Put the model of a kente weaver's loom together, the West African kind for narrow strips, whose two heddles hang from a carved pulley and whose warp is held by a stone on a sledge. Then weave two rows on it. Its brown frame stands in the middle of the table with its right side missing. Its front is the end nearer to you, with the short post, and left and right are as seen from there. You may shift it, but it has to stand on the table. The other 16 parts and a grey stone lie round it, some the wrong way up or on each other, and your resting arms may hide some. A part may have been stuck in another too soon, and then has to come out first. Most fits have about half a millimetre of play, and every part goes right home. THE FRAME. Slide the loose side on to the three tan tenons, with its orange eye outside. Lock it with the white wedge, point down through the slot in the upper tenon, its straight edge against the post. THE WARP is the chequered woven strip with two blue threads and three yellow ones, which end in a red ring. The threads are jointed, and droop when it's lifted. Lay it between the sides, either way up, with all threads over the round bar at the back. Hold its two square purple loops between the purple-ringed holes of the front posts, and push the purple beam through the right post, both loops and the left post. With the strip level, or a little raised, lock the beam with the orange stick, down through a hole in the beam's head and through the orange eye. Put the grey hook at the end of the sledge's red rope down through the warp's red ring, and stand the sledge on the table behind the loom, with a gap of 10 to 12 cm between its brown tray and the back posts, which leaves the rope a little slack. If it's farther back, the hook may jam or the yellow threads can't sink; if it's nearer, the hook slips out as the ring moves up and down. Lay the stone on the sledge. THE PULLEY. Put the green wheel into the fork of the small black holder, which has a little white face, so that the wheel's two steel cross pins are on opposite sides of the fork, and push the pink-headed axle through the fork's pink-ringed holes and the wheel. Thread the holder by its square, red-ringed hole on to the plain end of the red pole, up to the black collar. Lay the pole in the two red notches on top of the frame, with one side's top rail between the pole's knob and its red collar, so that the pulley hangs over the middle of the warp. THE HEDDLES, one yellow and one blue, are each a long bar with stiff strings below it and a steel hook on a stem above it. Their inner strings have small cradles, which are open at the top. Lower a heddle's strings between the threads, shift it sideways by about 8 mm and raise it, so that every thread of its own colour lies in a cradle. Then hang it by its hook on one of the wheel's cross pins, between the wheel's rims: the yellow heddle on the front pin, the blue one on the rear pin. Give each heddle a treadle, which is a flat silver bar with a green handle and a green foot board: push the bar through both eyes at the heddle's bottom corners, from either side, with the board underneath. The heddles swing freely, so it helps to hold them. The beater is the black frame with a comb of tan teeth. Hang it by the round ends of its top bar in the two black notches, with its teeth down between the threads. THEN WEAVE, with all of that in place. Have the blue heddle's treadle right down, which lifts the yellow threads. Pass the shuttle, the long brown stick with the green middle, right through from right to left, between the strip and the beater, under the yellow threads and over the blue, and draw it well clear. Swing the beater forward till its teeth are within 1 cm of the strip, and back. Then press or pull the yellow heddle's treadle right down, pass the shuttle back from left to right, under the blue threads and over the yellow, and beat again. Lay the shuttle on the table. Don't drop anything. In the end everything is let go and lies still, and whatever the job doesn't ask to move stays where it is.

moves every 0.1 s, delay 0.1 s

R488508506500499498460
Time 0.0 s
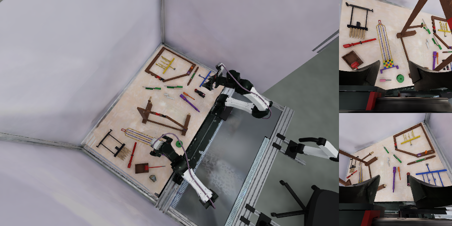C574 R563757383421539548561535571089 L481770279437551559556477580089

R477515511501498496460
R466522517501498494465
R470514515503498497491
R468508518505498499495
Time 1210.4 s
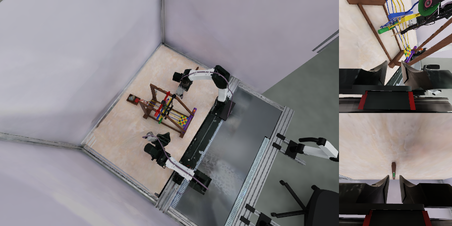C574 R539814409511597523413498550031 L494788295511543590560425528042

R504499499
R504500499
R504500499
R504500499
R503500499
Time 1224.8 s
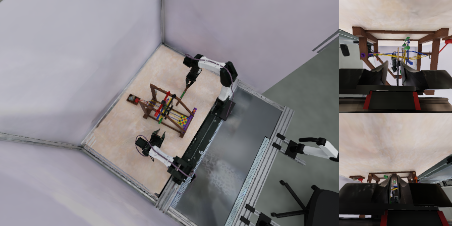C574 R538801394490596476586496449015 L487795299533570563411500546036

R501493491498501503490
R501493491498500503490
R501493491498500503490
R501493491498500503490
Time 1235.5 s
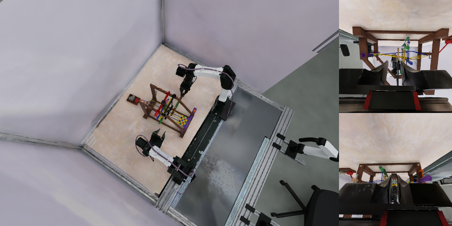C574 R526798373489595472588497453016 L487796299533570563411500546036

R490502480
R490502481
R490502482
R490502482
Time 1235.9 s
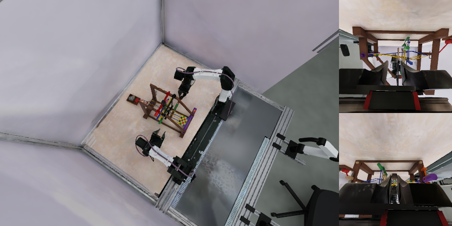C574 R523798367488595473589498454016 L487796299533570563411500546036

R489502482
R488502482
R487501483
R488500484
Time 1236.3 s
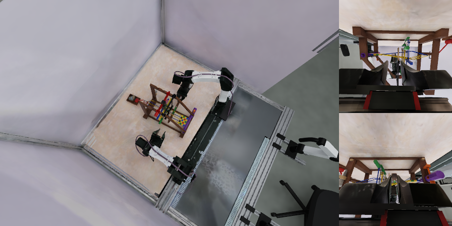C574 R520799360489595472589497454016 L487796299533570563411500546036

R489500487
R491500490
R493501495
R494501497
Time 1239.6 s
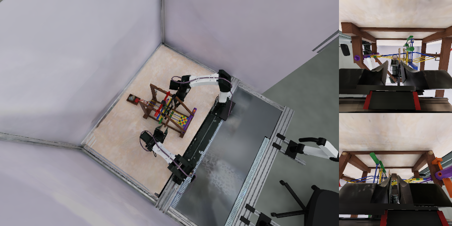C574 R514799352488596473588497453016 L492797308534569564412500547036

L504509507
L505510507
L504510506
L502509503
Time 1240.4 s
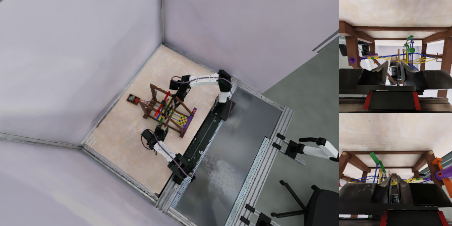C574 R514799352488596473588497453016 L493798312533569564411499546036

L501507498
L501507498
L501507498
L502507498
L501507498
L501506498
L501504499
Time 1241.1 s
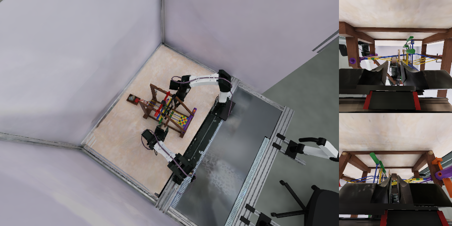C574 R514799352488596473588497453016 L494799311533569564411500546036

L501504498
L501504498
L501504498
L501504499
L501504498
L501503499
L500502499
L501502499
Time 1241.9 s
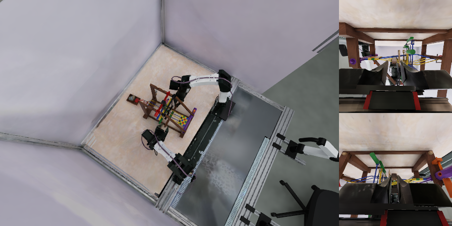C574 R514799352488596473588497453016 L494800311533569564411500546036

L501502499
L500502499
L500502499
L500502499
L500502499
L500502499
L500502499
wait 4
L500500500500501500464
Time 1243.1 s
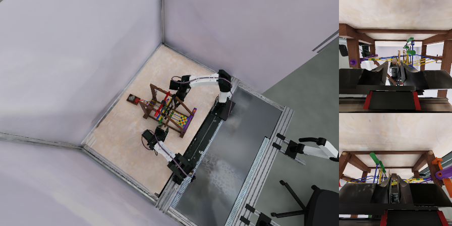C574 R514799352488596473588497453016 L494800311533570564411500546036

L501500500500501500464
L501500500500501500478
L501500500500501500486
L500500500500500500485
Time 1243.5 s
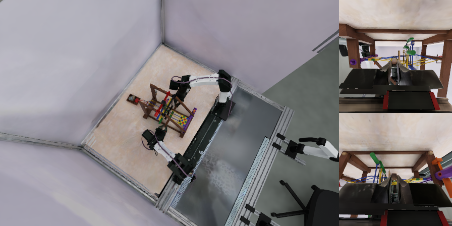C574 R514799352488596473588497453015 L494800311533570564411500546016

L500500500500500500485
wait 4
R500500500500500500514
R500500500500500500510
R500500500500500500509
hold
hold
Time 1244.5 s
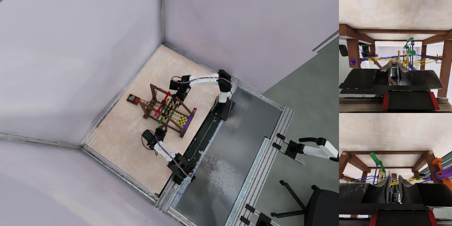C574 R514799352488596473588497453025 L494800311533570564411500546016

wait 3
R505500506499495507500
R509500513497491514500
R513500518496486519500 L497499495
R512496522496484524500 L494497490499500501490
R510494520498481526500 L492497485
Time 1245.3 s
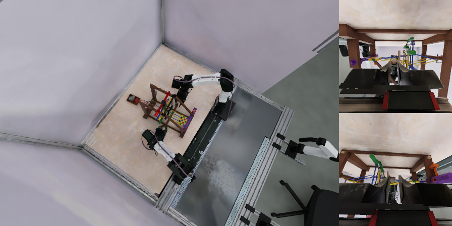C574 R517800355482594470591504458025 L494800311533570564411499546016

R508494514499479528500 L491496480
R506493512500478529500 L490495477
R504492511501479530500 L490494475
R503491510502479530500 L489494474499503502490
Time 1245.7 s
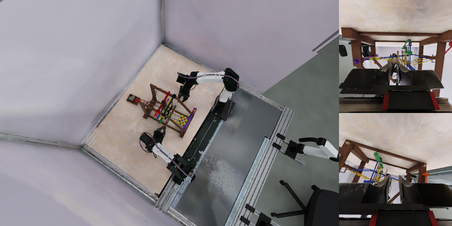C574 R521800360467587464593523472025 L490800306532570564410500544016

R502491509502479530500 L489493474499503502490
R501490507504479531500 L489493474500504502490
R501490507504480531500 L489494474500504501490
R502489506505481531500 L489494474501504501490
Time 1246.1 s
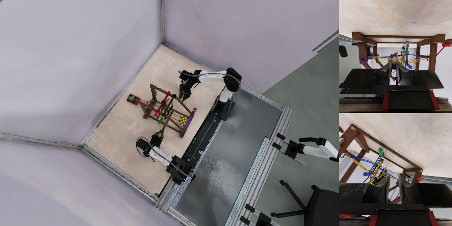C574 R522800363454579458589544487025 L486800298531571564410499544016

R501488506506481532500 L490494474501503500490
R500488505507481532500 L490494474501503500490
R499488504508482532500 L490494475501504500490
R499487503509482533500 L490493475501504501490
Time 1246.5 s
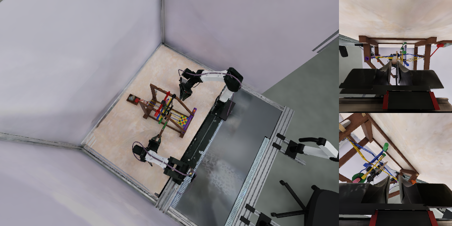C574 R522798365444568453577564501025 L482800290531571564410499544016

R499487503510483533500 L490493475501504501490
R499486502511483533500 L492493473500502501490
R498486502511484533500 L494493472
R497486502512484533500 L497492470501499500490
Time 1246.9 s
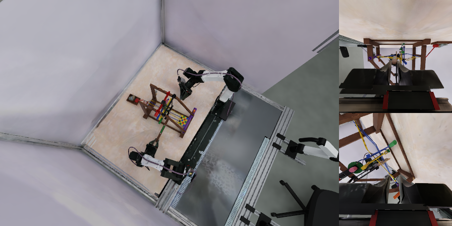C574 R522797365436557449558580516025 L478801282530571564410498544016

R497487502512485533500 L500492469501497499490
R497487501513485533500 L502492467501495499490
R498487500513486533500 L506493466501494499490
R497487500514486533500 L510493466501493498490
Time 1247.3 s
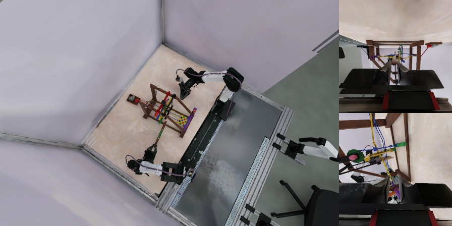C574 R521795365430545445534589529025 L475801273525571566408497538016

R497487500514486533500 L512492466501493499490
R496487500515487534500 L512490478501496499490
R496488500515487534500 L511491489
R497490498515488533500 L511491498
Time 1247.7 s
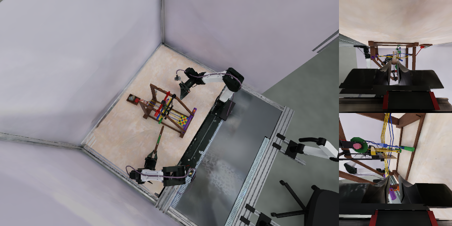C574 R520793364426533441508591541025 L475801263519571568404498529016

R496489498516488533500 L510492500
R496491497516488532500 L509492501
R496493497517489532500 L509492501
R495495496517489531500 L509492501
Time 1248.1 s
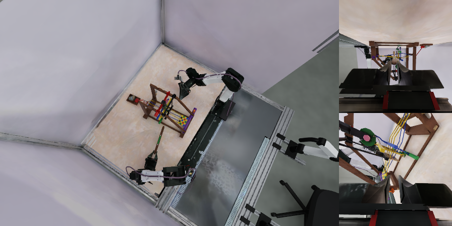C574 R518790364425521438481583552025 L475800263519571568404497529016

R496496493517489530500 L509492501
R495495491517489531500 L509492501
R495495490518489531500 L509492501
R495496490518489531500 L509492501
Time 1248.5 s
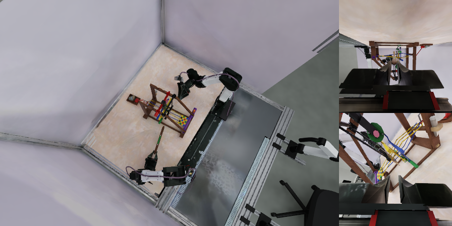C574 R516790362426512434458569559025 L475800263519571568404497529016

R494495490519490531500 L509492501
R495496489519491531500 L508493501
R495497488519491531500 L505495501
R495497489519492529500 L503497500
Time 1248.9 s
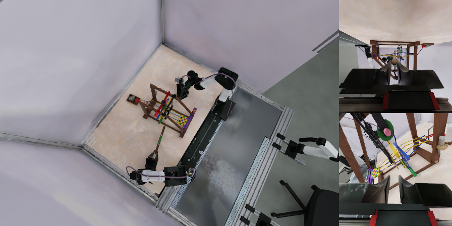C574 R514789359429504429439547563025 L477799263520570568405498530016

R495497490518493527500
R497497491515495524500
R497499492514495521500
R497501492512496519500
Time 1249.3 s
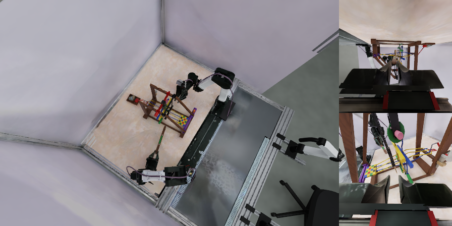C574 R512788356434499425427524564025 L478798263521570568405499531016

R497501492512496519500
R497501493511497517500
R498501496508498512500
R500500498506499509500
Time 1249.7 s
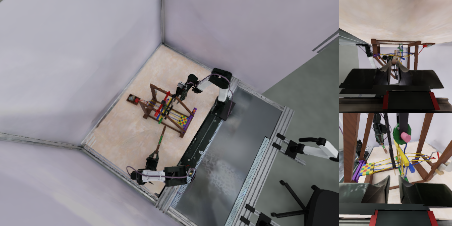C574 R511788354437497422422508563025 L478798263521570568405499531016

R500500499504500506500
R501501500503500505500
R501501499502500504500
R501502500502500503500
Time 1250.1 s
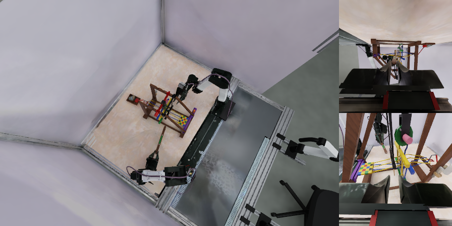C574 R511788354437496422422504562025 L478798263521570568405499531016

R501503499502500503500
R501504499
R501504499
R501503499
R501503499
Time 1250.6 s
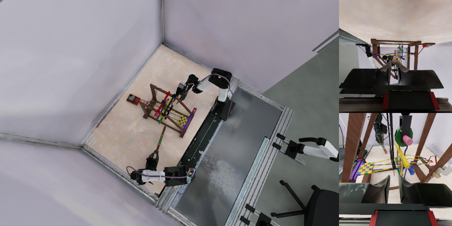C574 R510787354437496422422502563025 L478798263521570568405499531016

R501503499
R501503499
R501503499
R502503500
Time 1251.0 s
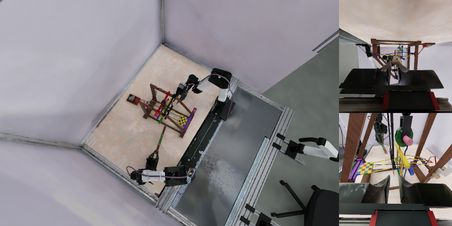C574 R510787354438496422422501562025 L478798263521570568405499531016

R502503500
R501502500
hold
hold
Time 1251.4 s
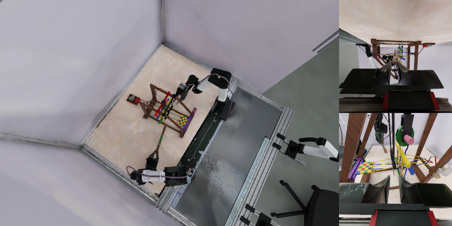C574 R511788354438496422422500562025 L478798263521570568405499531016

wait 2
R497500495500500499495
R492500490500500499495
R489499486
R487498488
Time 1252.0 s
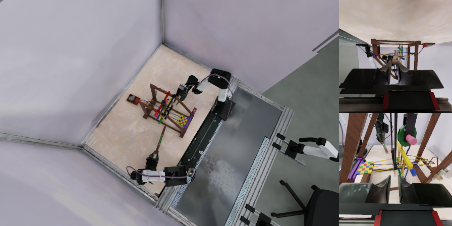C574 R510788351439496421420500561021 L478798263521570568405499531016

R485497493
R486496499500503500500
R486495500500503500500
R486496500
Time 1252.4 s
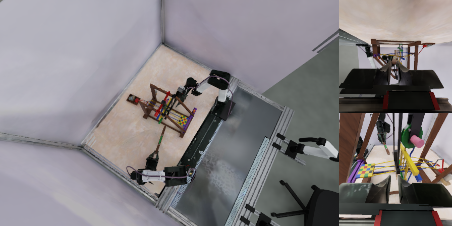C574 R509789347440496420420500560021 L478798263521570568405499531016

R486496498
R486497497
R487497497
R488496497
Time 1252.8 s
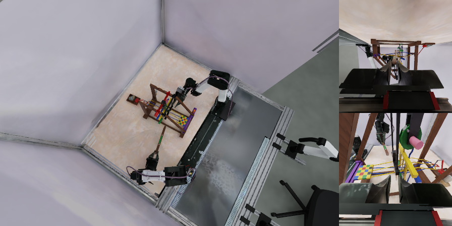C574 R507789346439497420420500561021 L478798263521570568405499531016

R489495497
R491493499
R492492500
R492491500
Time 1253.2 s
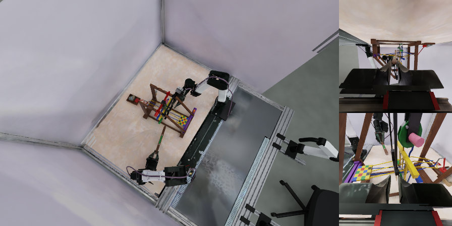C574 R506790346439498421421503561021 L478798263521570568405499531016

R492491500
R492491500
R492491500
R492491500
R493491501
R495493500
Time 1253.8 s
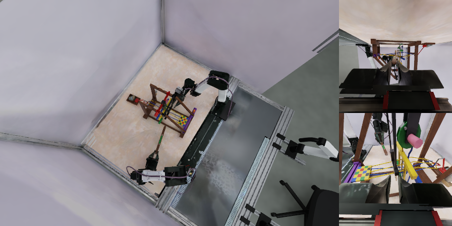C574 R505789346438497421421503562021 L478798263521570568405499531016

R497495500
R499497500
R500498501
R500498502
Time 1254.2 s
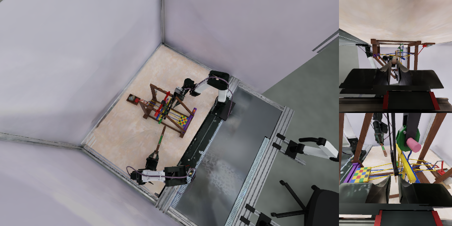C574 R504788345439497421421501561021 L478798263521570568405499531016

R500498502
R500498502
R500498502
R500498502
R500498502
R500498502
R500498501
R500498501
R500498501
R500498501
R500499501
R500500501
hold
R501502501
R501503501
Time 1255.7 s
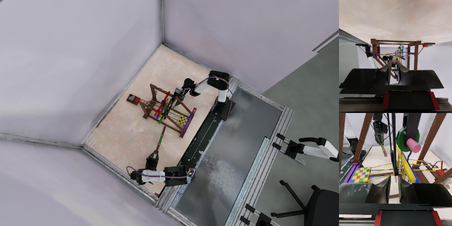C574 R504788345439497421421501561021 L478798263521570568405499531016

R501503501
R501504501
R501504501
R501504501
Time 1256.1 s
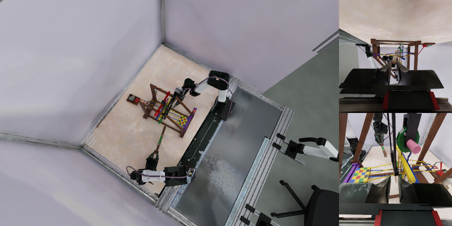C574 R504787345439496421421500561021 L478798263521570568405498531016

R501505501
R501505501
R501505501
R501505501
R501505501
R502505500
R502504500
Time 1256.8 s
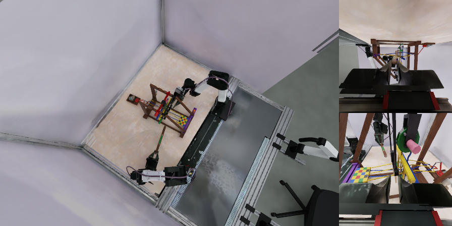C574 R504788345439496421421499561021 L478798263521570568405498531016

R502504500
R502504500
R502504500
R502504500
R502504500
R502504500
R502503500
R501503500
R501502500
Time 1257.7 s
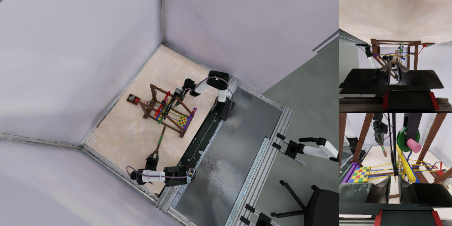C574 R504788345439496421421499561021 L478798263521570568405498531016

R501502500
R501502500
R501502501
R501502501
R501502500
R501502500
R501502500501499498500
R500502500502497497500
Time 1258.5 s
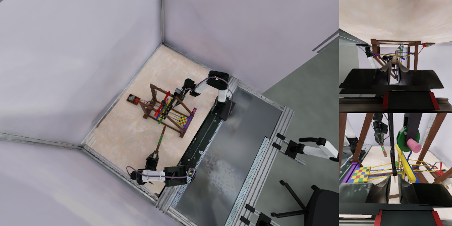C574 R504788345439496421421499561021 L478798263521570568405498531016

R500502500504496496500
R499499500504495496500
R499494500505494498500
R500490499506493499500
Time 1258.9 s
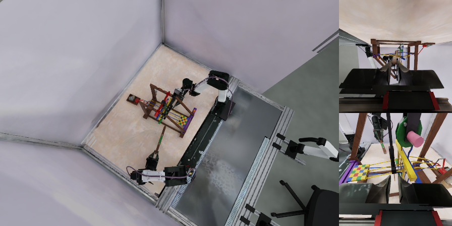C574 R504791346439500421421501561021 L478798263521570568405498531016

R501491498506492499500
R502491498505492498500
R504492497503493498500
R505493497502495498500
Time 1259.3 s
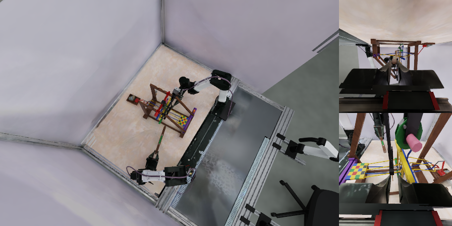C574 R502790346443506418418498557021 L478798263521570568405498531016

R506492496500496499500
R505489497500496501500
R503487497500496502500
R503486497500496502500
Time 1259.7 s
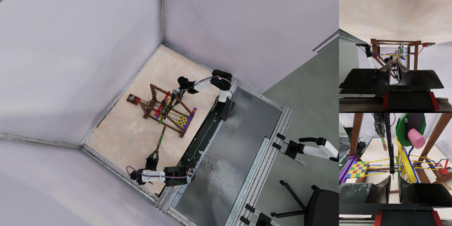C574 R503792346444508418417499556021 L478798263521570568405498531016

R503486497499496502500
R503485497499496502500
R503485497499496502500
R503485497499496502500
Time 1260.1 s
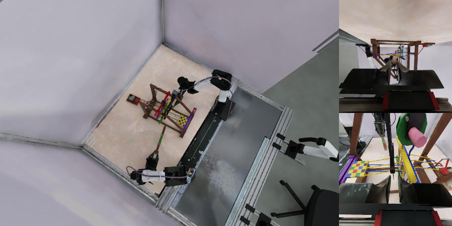C574 R503792346444509418417499556021 L478798263521570568405498531016

R502485497499497502500
R502485497499497502500
R502485497499497502500
R502485497500497502500
R502485497500497502500
R502486498499497502500
R502488497499497502500
R502490497499497502500
R502490498500497502500
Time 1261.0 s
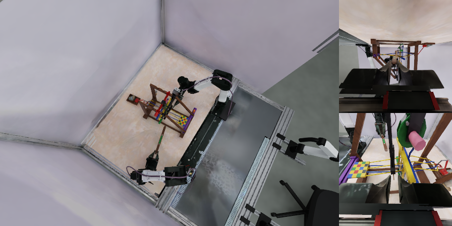C574 R503791346444508417417498556021 L478798263521570568405498531016

R502490498499497501500
R502490498499497501500
R502490498
R501490498
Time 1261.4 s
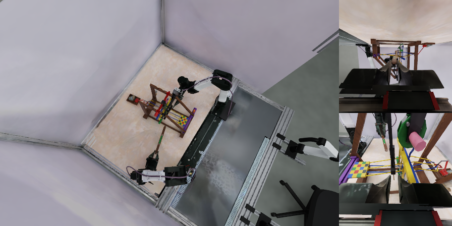C574 R503791346445508417417498555021 L478798263521570568405498531016

R501491498
R501491498
R501489498
R501487497
R500486496
R500484495
R500483494
R501484493
R501486493
R501488495
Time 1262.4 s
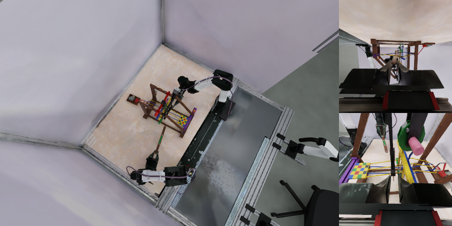C574 R503789345445507417417497555021 L478798263521570568405498531016

R501490496
R501490496
R501490496
R501490496
R501490496
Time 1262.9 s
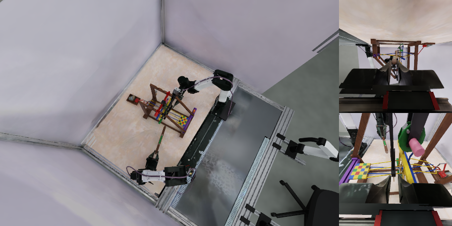C574 R503789345445507417416497555021 L478798263521570568405498531016

R501491496
R501494497
R501498498
hold
